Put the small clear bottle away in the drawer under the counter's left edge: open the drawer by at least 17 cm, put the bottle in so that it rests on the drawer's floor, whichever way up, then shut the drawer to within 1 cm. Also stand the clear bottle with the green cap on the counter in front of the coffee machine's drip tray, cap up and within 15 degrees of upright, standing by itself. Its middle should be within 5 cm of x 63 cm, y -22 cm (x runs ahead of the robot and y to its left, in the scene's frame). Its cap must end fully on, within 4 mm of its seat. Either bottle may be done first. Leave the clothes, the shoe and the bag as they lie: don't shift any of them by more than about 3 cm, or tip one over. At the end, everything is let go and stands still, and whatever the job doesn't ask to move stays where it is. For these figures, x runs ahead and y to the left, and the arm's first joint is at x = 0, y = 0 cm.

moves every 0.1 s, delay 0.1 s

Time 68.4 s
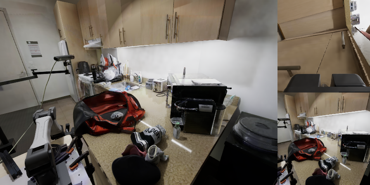C521 R382664447575523561531405498000

R452490496503493504540
R447489496505493507540
R447485497507493509540
R450482501509495511527
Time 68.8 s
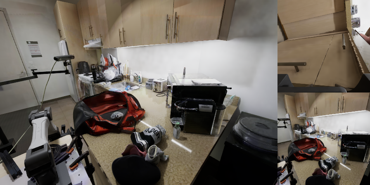C521 R374664444573525564531405501052

R454480503509495512516
R460483504508496510500
R465486504507496509500
R471491504505496507500
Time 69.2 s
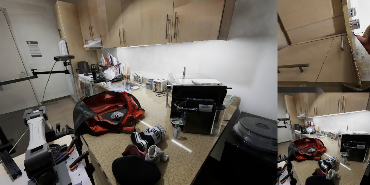C521 R367661443571525566536407497074

R475492504504496506500
R476492505504496506500
R476492506504496506500
R475492506504496506500
